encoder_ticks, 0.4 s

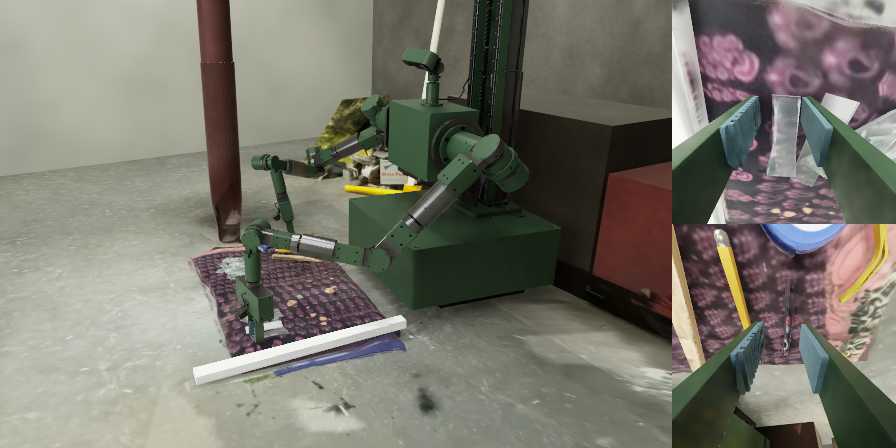R joints 138 -45 -129 -98 71 117 47, 342 -413 61, -20 3 -98, -16 -99 0, 32. L joints -133 -100 122 -56 -15 97 -43, 617 195 15, 0 -1 -100, 18 -98 1, 36. Camera 900 1614 861, -32 -88 -34, -94 34 0
3613,1537,577,937,2859,3383,2585,32,537,914,3434,1407,1874,3156,1563,36

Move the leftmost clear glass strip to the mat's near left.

3613,1537,577,937,2859,3383,2585,32,532,911,3437,1428,1873,3139,1576,11
